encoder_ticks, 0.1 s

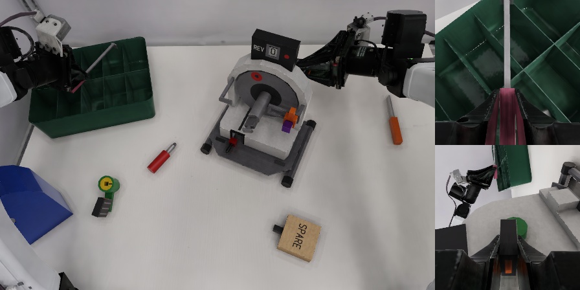R joints 2 122 86 5 -60 62, 490 -123 180, 40 88 -26, -10 -24 -97, 16. L joints 19 119 85 -5 36 28, 537 398 118, 80 -35 -49, -42 -91 -4, 16. Camera -3 6 703, 50 7 -86, 4 -100 -5
2075,3437,3023,2104,1369,2758,16,2261,3399,3012,1996,2452,2363,16

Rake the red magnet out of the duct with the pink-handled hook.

2075,3437,3023,2104,1369,2758,4,2261,3416,3010,2000,2447,2360,0
